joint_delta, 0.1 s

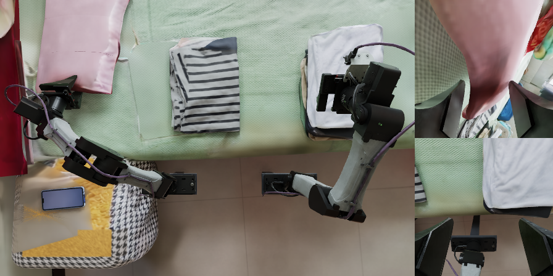R joints -11 85 111 -87 -5 -10, 272 -277 298, 50 -1 -87, 0 -100 1, 87. L joints 58 121 85 -19 45 -47, 365 556 75, 81 -2 -58, 58 1 81, 58. Camera 112 85 1138, 6 0 -100, 0 -100 0

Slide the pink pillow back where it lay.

L544453430496512539460
